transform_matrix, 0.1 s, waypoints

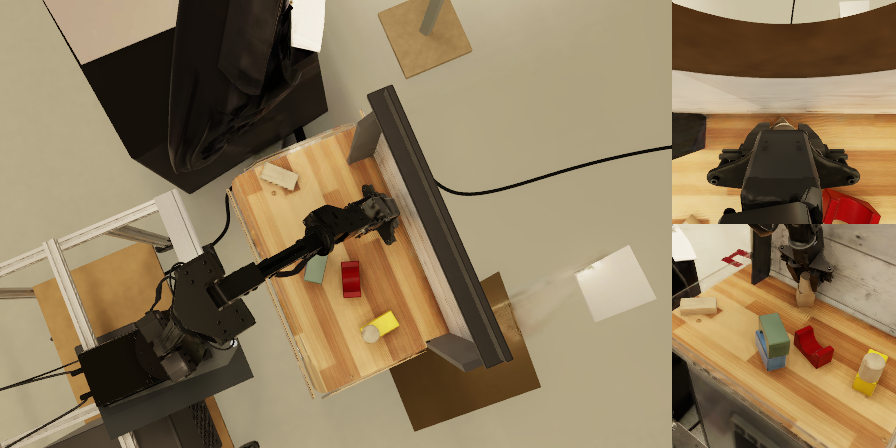R 387 60 53, 38 0 -92, 0 -100 -1, 28. Camera 265 -16 1220, 3 8 -100, 92 -39 0
matrix: 0.924 -0.002 0.381 0.387 -0.004 -1.000 0.004 0.060 0.381 -0.005 -0.924 0.053; gripper: 0.028

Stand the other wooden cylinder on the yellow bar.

matrix: 0.923 0.008 0.386 0.386 0.004 -1.000 0.012 0.060 0.386 -0.009 -0.922 0.052; gripper: 0.018
